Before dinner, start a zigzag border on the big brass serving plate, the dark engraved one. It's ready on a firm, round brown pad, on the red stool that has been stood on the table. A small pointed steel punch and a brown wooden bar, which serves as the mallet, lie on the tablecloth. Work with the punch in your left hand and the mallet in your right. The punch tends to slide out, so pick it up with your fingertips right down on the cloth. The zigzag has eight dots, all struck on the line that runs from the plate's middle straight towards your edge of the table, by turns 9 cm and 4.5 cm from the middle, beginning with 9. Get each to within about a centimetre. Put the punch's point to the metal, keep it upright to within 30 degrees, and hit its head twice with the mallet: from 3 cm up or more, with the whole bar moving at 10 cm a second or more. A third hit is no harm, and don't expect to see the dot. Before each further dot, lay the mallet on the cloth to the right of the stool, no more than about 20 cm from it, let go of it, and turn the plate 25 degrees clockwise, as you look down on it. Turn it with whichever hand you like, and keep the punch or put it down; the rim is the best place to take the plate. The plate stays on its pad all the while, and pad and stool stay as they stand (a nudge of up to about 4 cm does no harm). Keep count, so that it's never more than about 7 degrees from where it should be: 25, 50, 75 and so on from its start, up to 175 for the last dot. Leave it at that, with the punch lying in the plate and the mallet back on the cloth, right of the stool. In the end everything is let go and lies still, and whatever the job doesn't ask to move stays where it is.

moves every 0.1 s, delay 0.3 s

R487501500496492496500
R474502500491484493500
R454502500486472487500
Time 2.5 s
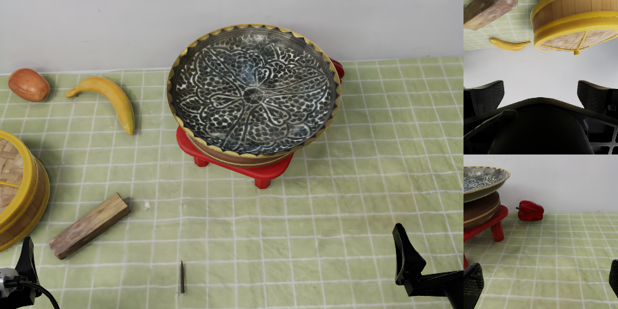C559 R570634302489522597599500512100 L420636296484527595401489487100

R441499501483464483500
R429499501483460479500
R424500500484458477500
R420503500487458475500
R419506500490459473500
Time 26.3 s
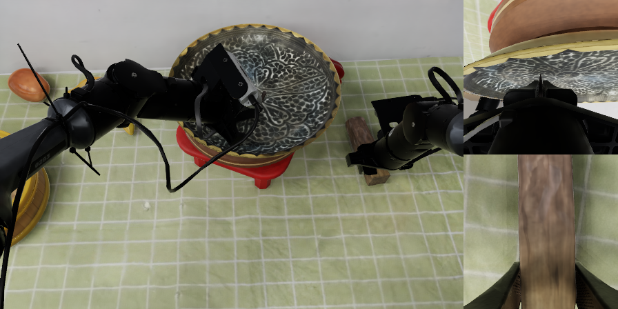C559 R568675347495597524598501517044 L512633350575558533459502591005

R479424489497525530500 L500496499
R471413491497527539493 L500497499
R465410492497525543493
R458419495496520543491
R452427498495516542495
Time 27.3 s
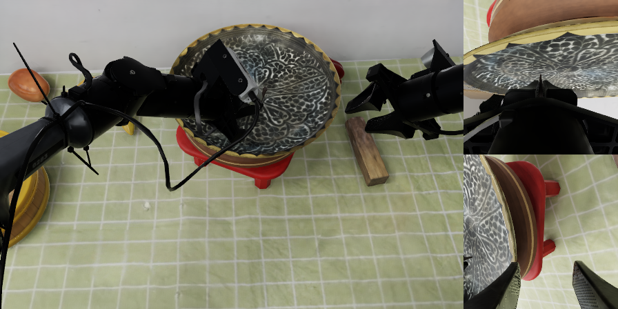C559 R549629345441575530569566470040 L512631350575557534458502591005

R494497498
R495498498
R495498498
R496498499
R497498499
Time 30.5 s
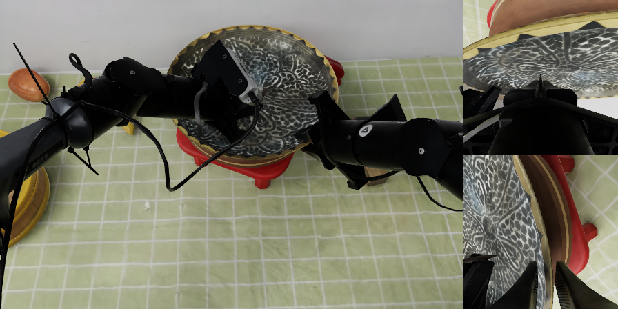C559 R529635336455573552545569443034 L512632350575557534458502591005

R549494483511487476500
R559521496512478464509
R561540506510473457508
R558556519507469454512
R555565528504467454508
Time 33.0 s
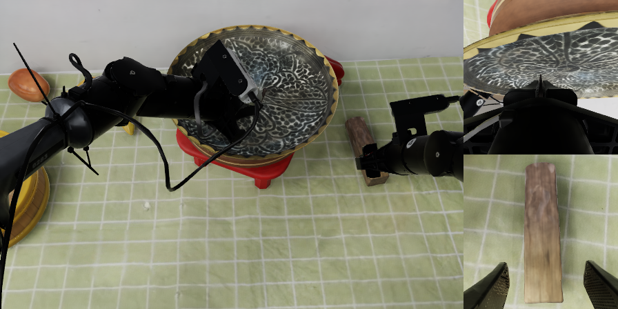C559 R569664346492587549598499517059 L512632350575557533458502591005

R497518500494499499493 L498507500
R497512498495499499500 L498508501
R497507498497499499460 L498509501
R497504497498498499460 L498509501
R497502497498498500462 L498509501
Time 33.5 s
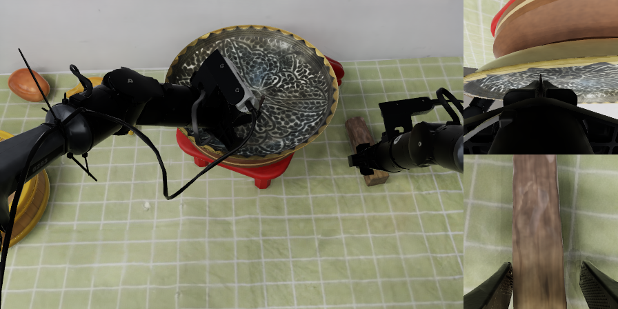C559 R569674350493591542599500516052 L512634349576556533459502591005

R497502497498498500463 L498509501
R495484497499498500463 L498509501
R494467496500499500490 L498509501
R492441496504500502490 L498509501
R490419499510500503490 L498508501
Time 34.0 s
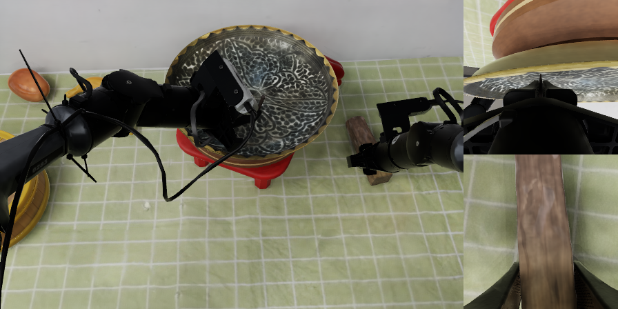C559 R568675351493591541599500517037 L512634349576555534459502591005

R485407499513500505490 L498508501
R481405496513500507490 L499507500
R470410492510495507490 L499507500
R460415489508490506490 L499506500
R444427485503479501490 L499506500
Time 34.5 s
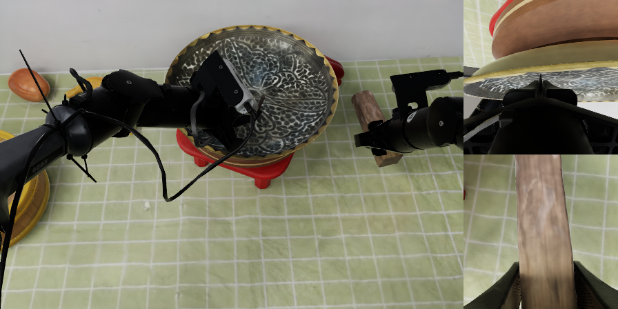C559 R565647349490587549599502517037 L512634349576555534459502591005

R434437481500470495490 L499506500
R429452478497465491490 L499506500
R430464477496463488490 L499505500
R445478481496471490490 L499505500
R460486486497478492490 L499505500
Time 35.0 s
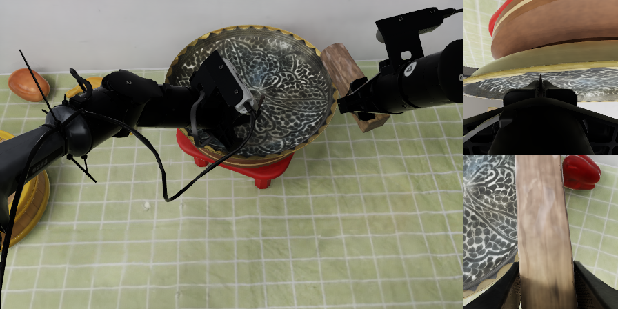C559 R543619345474584547590503544037 L512634349576555534458501591005

R480491492499488496490 L499505500
R493494496500494497490 L499505500
R499495498 L499505500
R500495499 L499505500
R500495499 L499505500
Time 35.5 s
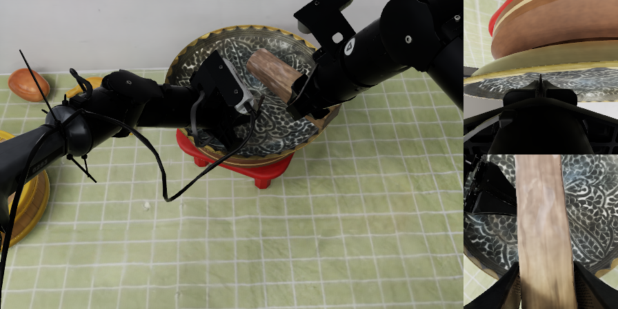C559 R526614340470589535574499568037 L512634349576555534458501591005

R500495499 L499505500
R500496499 L499505500
R500496499 L499505500
R500497499 L499505500
R500498499 L499505500
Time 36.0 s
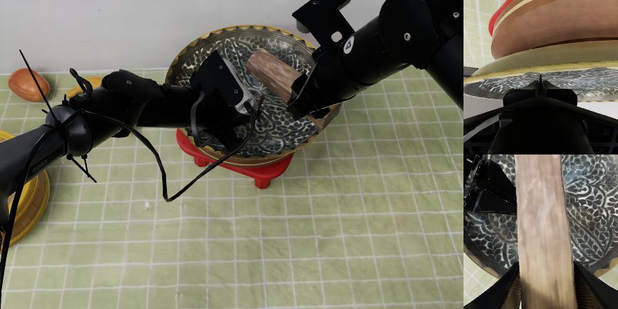C559 R526614340471589534573498568037 L512634349576555534458501591005

L499505500
L499505500
L499505500
R501531501492500497490 L499505500
R503563503483500493490 L499505500
R503526502493501498490 L499505500
R503476499507501504490 L499505500
R503459499511501506490 L499505500
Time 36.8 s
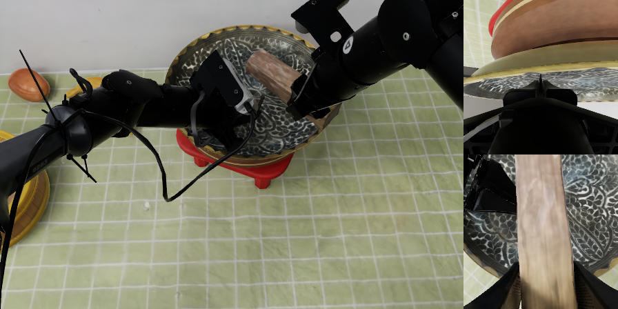C559 R526618340473591531572498569037 L512634349576555534458501591005

R502469501509501505490 L499505500
R501524503494501499490 L499505500
R500571505481501493490 L499505500
R501531503492501498490 L499505500
R502475500507502505490 L499505500
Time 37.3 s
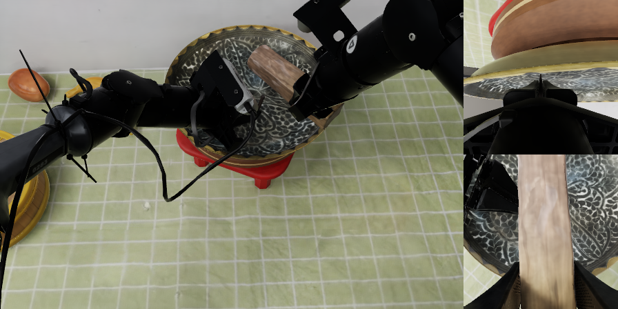C559 R527613339471589535572496570037 L512634349576555534458501591005

R502455500512502507490 L499505500
R501466501509502506490 L499505500
R501488502503502503490 L499505500
R501500502 L499505500
R500501502 L499505500
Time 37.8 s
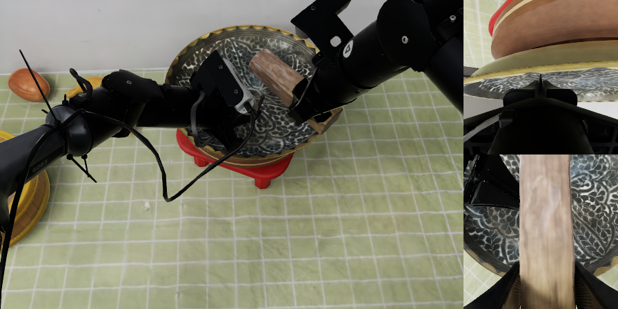C559 R527612339470589535571496570037 L512634349576555534458501591005

R500501502 L499505500
R501501502 L499505500
R500501502 L499505500
L499505500
L499505500
L499505500
L499505500
